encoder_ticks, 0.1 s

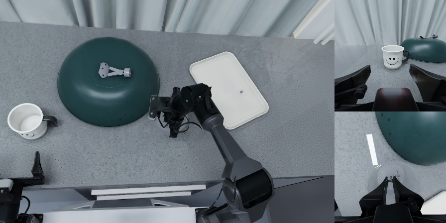R joints 21 95 -80 8 69 -66, 318 -138 59, 11 18 -98, 99 -10 9, 13. L joints 2 -2 3 -4 10 4, 184 300 69, 99 3 -12, 3 -100 -2, 100. Camera -4 4 847, 40 -17 -90, -4 -99 16
2282,3123,1139,2142,2837,1299,13,2069,2021,2080,2005,2163,2093,100

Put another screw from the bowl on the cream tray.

2243,3048,1137,2165,2827,1260,8,2069,2021,2080,2005,2163,2093,100
